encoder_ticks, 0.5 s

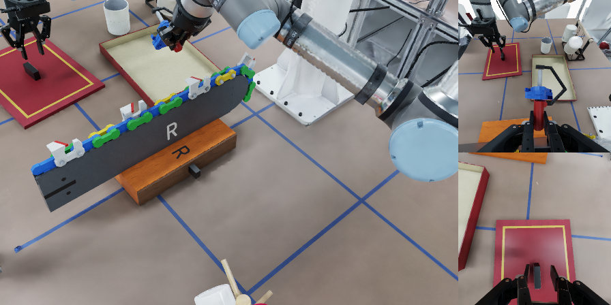R joints 65 -71 80 -62 134 -50, 633 -492 118, 10 16 -98, 99 3 10, 45. L joints -34 -144 -95 -105 -123 13, 414 -106 280, -3 -50 -87, -100 6 0, 21. Camera 936 621 904, -47 -46 -75, -75 66 7
2789,1237,2955,1343,3568,1481,45,1661,413,971,852,644,2193,21

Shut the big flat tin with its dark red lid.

2788,1278,2904,1194,3524,1337,45,1661,413,971,852,644,2193,0
